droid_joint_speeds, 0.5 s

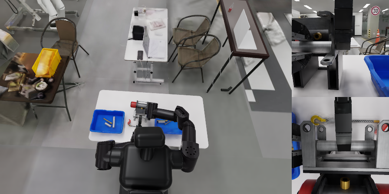R joints -70 -12 98 -79 -35 66 23, 459 -22 141, 16 2 -99, 98 -10 16, 16. L joints -20 18 -78 -76 -27 54 38, 462 60 131, 98 -6 -21, -21 2 -98, 26. Camera -139 14 1605, 49 0 -87, 4 -100 2

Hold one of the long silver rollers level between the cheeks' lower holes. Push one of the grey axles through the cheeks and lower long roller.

[0.00, 0.01, 0.00, 0.00, 0.00, 0.00, 0.00, 0.73, 0.00, 0.00, 0.00, 0.01, 0.00, -0.01, 0.00, 0.67]
